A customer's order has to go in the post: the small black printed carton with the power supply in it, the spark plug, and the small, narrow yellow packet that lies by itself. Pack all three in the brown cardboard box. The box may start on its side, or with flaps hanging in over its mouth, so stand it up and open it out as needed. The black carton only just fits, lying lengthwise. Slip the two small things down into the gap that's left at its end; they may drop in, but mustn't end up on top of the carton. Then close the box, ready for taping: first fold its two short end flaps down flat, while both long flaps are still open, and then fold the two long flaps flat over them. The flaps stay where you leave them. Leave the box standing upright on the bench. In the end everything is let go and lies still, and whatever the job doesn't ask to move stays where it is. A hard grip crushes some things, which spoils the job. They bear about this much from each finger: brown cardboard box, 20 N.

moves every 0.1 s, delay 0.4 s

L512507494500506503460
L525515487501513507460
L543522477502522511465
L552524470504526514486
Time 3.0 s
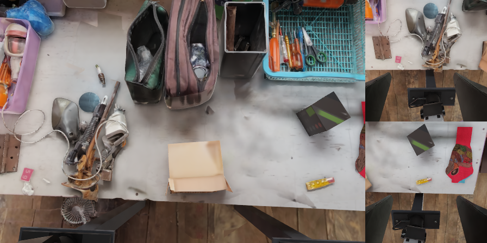C579 R590585268501588547600501495087 L418584273504588548600498495087

L555527467505529516492
L553531469505528517500
L551532470507527517500
L551532472510526516500
L551533473512525516500
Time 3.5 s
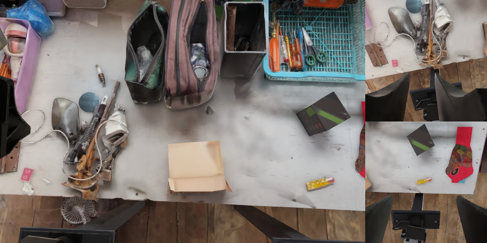C579 R590585268501588547600501495087 L436595266509589545594507467034

L551535475513524516500
L551534476514524515500
L552533477514525515500
L553531476516526512500
L554530476518527509500
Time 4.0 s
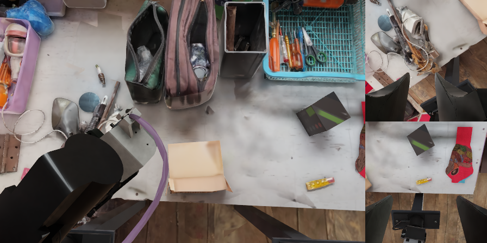C579 R590585268501588547600501495087 L463611251514588546563528428034

L552528477519527507500
L550527478519527508500
L540522484517523508500
L531518488515519508500
L515507496511512506500
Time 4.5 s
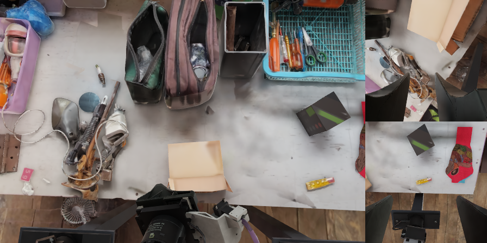C579 R590585268501588547600501495087 L489627238524581553525547416034

L505500501508506504500
L500497504506503502500
L501497503504502501500
L501497502504501501500
L501497501503501501500
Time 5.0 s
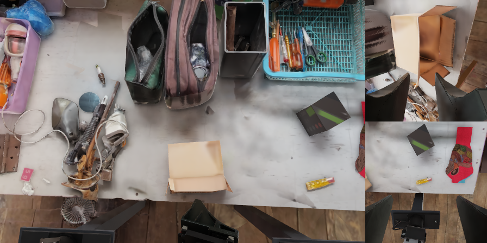C579 R590585268501588547600501495087 L504636231534575557500560420034

L501498501
hold
hold
hold
hold
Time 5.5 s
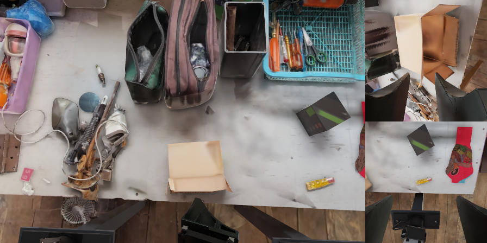C579 R590585268501588547600501495087 L504636232534574558498563422034

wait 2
L503507507
L505514513500501499500
L501515513
L493519515499501505500
L494519514498501503500
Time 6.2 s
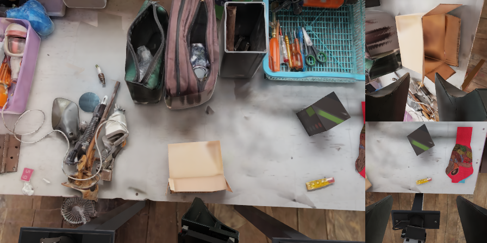C579 R590585268501588547600501495087 L505636232534573559497564423034

L494519514498501503500
L493516510498501504500
L494514508498501503500
L495513507498500502500
L494513508498500502500
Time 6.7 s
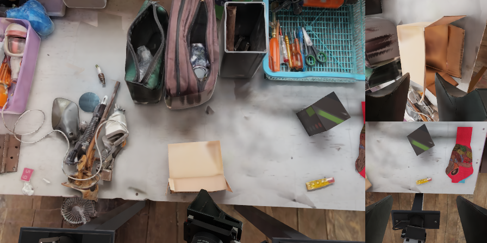C579 R590585268501588547600501495087 L507640236537571560498565424034

L493514508497500503500
L493513508497500502500
L494513508498500502500
L494511505498500502500
L494509504498500502500
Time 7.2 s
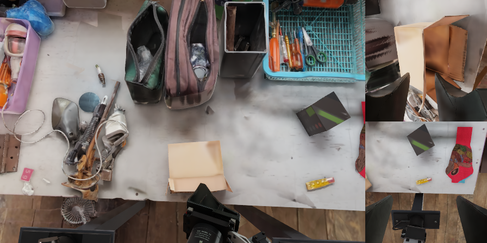C579 R590585268501588547600501495087 L507643239537571560497565424034

L495507503497499502500
L495506503497499501500
L495506502497499501500
L495505502
L496505501
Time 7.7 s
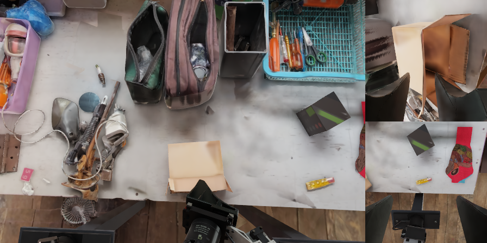C579 R590585268501588547600501495087 L507645241537572559496565424034

L497503501
L498502500
L498501500
hold
hold
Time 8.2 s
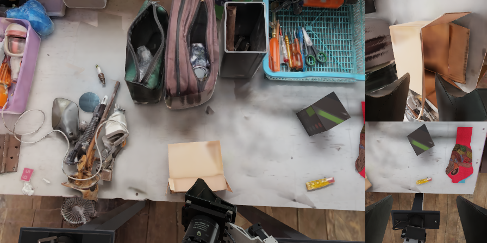C579 R590585268501588547600501495087 L506647241536573558496564423034

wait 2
L500499500501500500495
L500499500501500500495
L500499500501500500493
L500499500501500500493
L500499500501500500493
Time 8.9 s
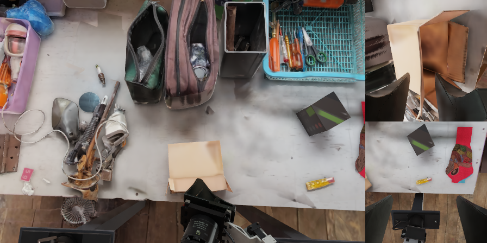C579 R590585268501588547600501495087 L506647241535574558495563422033

L500499500501500500493
L500499500500500500493
L500499500500500500493
L501499500500500500493
L501499500500500500494
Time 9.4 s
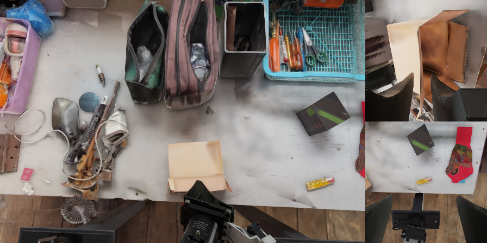C579 R590585268501588547600501495087 L506647241535574558495563422022

L501499500500500500495
L501499500500500499495
hold
hold
hold
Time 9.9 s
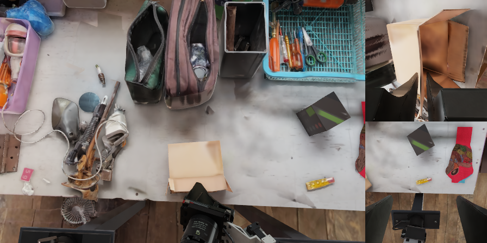C579 R590585268501588547600501495087 L505647241535574558495563423010

hold
hold
hold
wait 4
L502493502494499500500
L503487504487499499500
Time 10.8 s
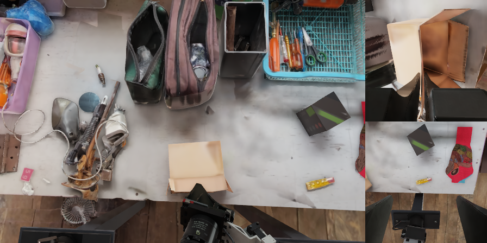C579 R590585268501588547600501495087 L505647241535574558495563423005

L508479507480498497500
L516474506476498493500
L523474504474498491500
L525476503474498490500
L527482504474497491500
L527489504473497493500
L527495505472496494500
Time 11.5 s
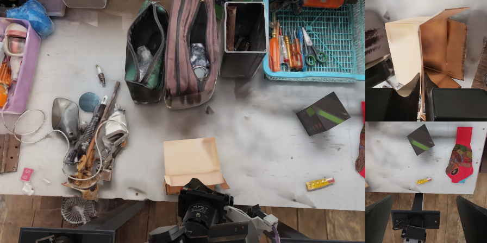C579 R590585268501588547600501495087 L504643245530584545497548412005

L528495506472496493500
L530495507472495491500
L529496507472495491500
L528498507472495491500
L526499508472495490500
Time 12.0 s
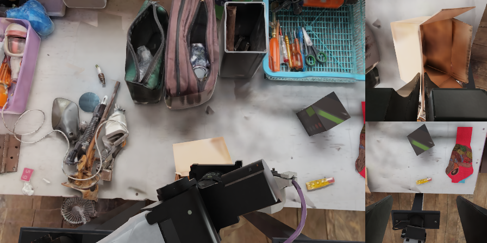C579 R590585268501588547600501495087 L510637250533592521507520402005

L524501509473495490500
L522501510472495490500
L519504514474496490500
L517507518476497489500
L511510519482499491500
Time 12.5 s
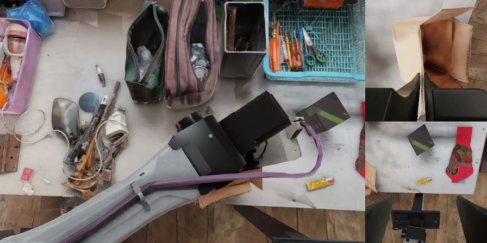C579 R590585268501588547600501495087 L518637256539592496518489402005

L507509517488500493500
L506507510492502494500
L505508508495503495500
L504509507496503496500
L503510508496503497500
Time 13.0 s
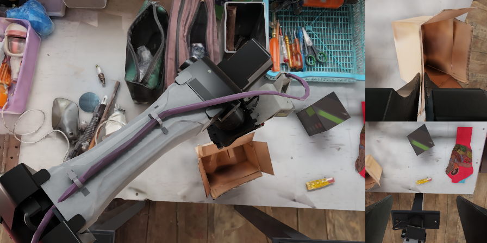C579 R590585268501588547600501495087 L521640265547586477524463410005

L503509506496503497500
L503509505496503497500
L503508504496502497500
L503509504496502497500
L503509505496502498500
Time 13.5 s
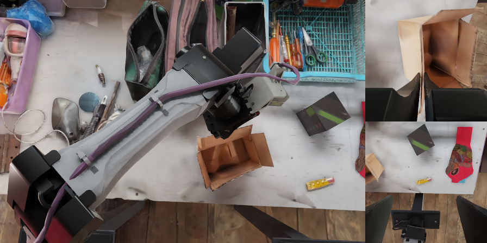C579 R590585268501588547600501495087 L521643270549584475523461411005

L503509506497502498500
L503507504497502497500
L503505502497502497500
L504504501497502497500
L504504500497502497500
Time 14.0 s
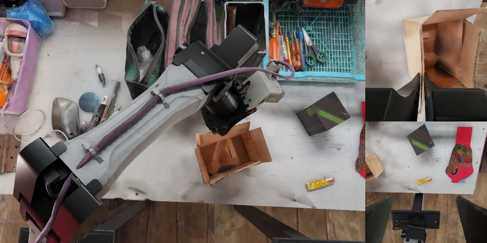C579 R590585268501588547600501495087 L520645272548584475523460411005

L504504500497502497500
L504504500497501497500
L503503501497501498500
L503500500
L502499500
hold
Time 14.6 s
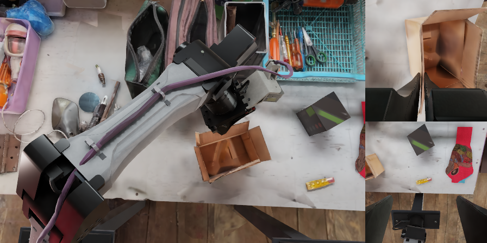C579 R590585268501588547600501495087 L520646272549583474522459411005

hold
hold
hold
R501513499504498500500 L500499500500500500516
R502526499508496500500 L500500500500500500516
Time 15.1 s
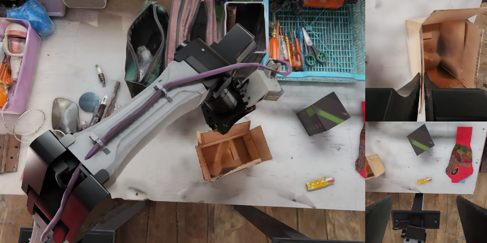C579 R590585268501588547600501495087 L521647272550582472520457412005

R501544495512491501500 L500500500500500500510
R500551493517488501500
R498559492518485502500 L498475504
R495563494518483503500 L497449508
R494565496518482504500 L506455496512498501500
